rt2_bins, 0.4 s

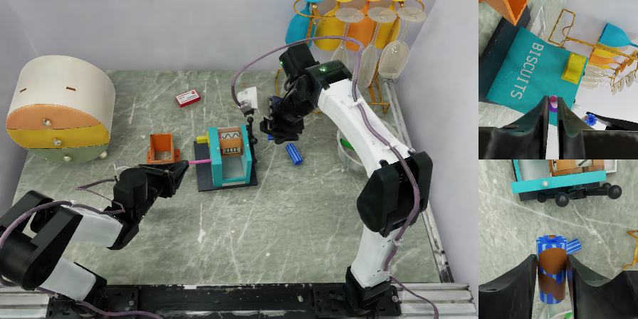R 354 -121 199, 11 47 -88, 99 1 13, 28. L 319 114 110, 89 -34 -31, 34 4 94, 7. Camera -180 3 960, 52 -4 -85, -2 -100 3

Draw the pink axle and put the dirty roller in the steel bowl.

0 143 51 115 118 136 110 255 128 128 128 128 128 128 255
